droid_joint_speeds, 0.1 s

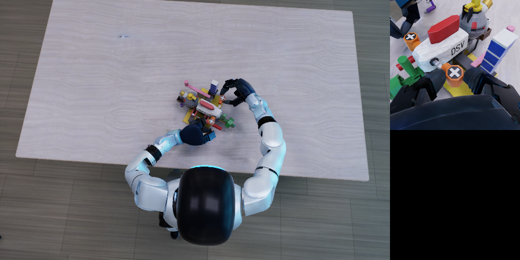R joints -71 -36 82 59 46 -19 6, 379 -80 98, -27 78 -57, 94 33 2, 22, tips -16 75 127, -16 105 125, -51 51 54. L joints -30 32 -45 13 92 -11 61, 250 -23 89, 54 -60 -59, -28 -79 55, 0, tips -1 80 122, 0 85 126, 43 43 56. Camera 31 27 996, 23 1 -97, 3 -100 0

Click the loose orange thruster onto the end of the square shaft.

[0.01, 0.09, -0.03, 0.25, 0.01, -0.11, 0.12, 1.00, 0.000, 0.000, 0.000, 0.000, 0.000, 0.000, 0.000, 0.000, 0.000, -0.01, -0.06, -0.01, 0.10, 0.05, 0.05, 0.06, 1.00, 0.000, 0.000, 0.000, 0.000, 0.000, 0.000, 0.000, 0.000, 0.000]
